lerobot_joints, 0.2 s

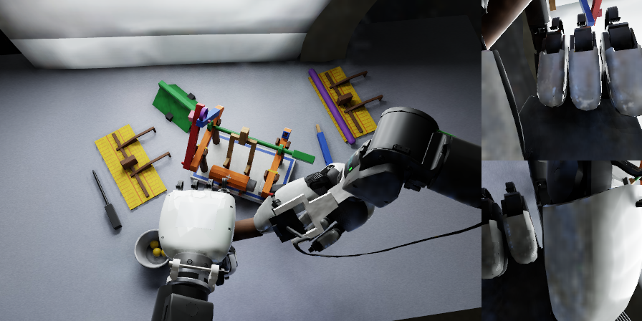R joints -5 -67 51 -2 -78 57, 312 -4 172, -4 92 -40, -6 39 92, 20, tips 23 96 79, 27 53 85, 23 74 8, 40 72 -2, 58 70 -13. L joints 41 -67 17 -67 -88 121, 310 57 144, 22 -59 -78, 97 8 22, 33, tips 34 -102 70, 36 -48 77, 15 -76 6, 30 -74 -6, 46 -72 -18. Camera 166 40 744, 40 -2 -92, -6 -100 0
{"right_j1.pos": -4.6, "right_j2.pos": -66.5, "right_j3.pos": 50.6, "right_j4.pos": -1.8, "right_j5.pos": -77.6, "right_j6.pos": 57.5, "right_grip.pos": 21, "right_thumb_x.pos": 22.8, "right_thumb_y.pos": 96.2, "right_thumb_z.pos": 79.4, "right_index_x.pos": 26.9, "right_index_y.pos": 53.0, "right_index_z.pos": 85.2, "right_middle_x.pos": 23.1, "right_middle_y.pos": 74.4, "right_middle_z.pos": 8.0, "right_ring_x.pos": 40.5, "right_ring_y.pos": 72.0, "right_ring_z.pos": -2.3, "right_little_x.pos": 57.7, "right_little_y.pos": 69.6, "right_little_z.pos": -13.0, "left_j1.pos": 41.4, "left_j2.pos": -67.5, "left_j3.pos": 17.4, "left_j4.pos": -67.4, "left_j5.pos": -87.9, "left_j6.pos": 121.4, "left_grip.pos": 33, "left_thumb_x.pos": 34.3, "left_thumb_y.pos": -101.9, "left_thumb_z.pos": 70.1, "left_index_x.pos": 36.2, "left_index_y.pos": -47.9, "left_index_z.pos": 77.1, "left_middle_x.pos": 15.0, "left_middle_y.pos": -75.9, "left_middle_z.pos": 5.8, "left_ring_x.pos": 30.1, "left_ring_y.pos": -74.2, "left_ring_z.pos": -5.6, "left_little_x.pos": 45.5, "left_little_y.pos": -72.4, "left_little_z.pos": -17.9}

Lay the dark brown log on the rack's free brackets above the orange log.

{"right_j1.pos": -4.6, "right_j2.pos": -66.5, "right_j3.pos": 50.6, "right_j4.pos": -1.8, "right_j5.pos": -77.6, "right_j6.pos": 57.5, "right_grip.pos": 0, "right_thumb_x.pos": 22.8, "right_thumb_y.pos": 96.3, "right_thumb_z.pos": 79.5, "right_index_x.pos": 26.9, "right_index_y.pos": 53.0, "right_index_z.pos": 85.3, "right_middle_x.pos": 23.1, "right_middle_y.pos": 74.4, "right_middle_z.pos": 8.0, "right_ring_x.pos": 40.5, "right_ring_y.pos": 72.0, "right_ring_z.pos": -2.4, "right_little_x.pos": 57.7, "right_little_y.pos": 69.6, "right_little_z.pos": -13.0, "left_j1.pos": 41.0, "left_j2.pos": -65.6, "left_j3.pos": 16.1, "left_j4.pos": -67.7, "left_j5.pos": -87.1, "left_j6.pos": 121.3, "left_grip.pos": 41, "left_thumb_x.pos": 34.3, "left_thumb_y.pos": -102.2, "left_thumb_z.pos": 70.1, "left_index_x.pos": 36.1, "left_index_y.pos": -48.3, "left_index_z.pos": 76.9, "left_middle_x.pos": 14.9, "left_middle_y.pos": -75.9, "left_middle_z.pos": 5.7, "left_ring_x.pos": 30.1, "left_ring_y.pos": -74.2, "left_ring_z.pos": -5.6, "left_little_x.pos": 45.5, "left_little_y.pos": -72.4, "left_little_z.pos": -17.9}
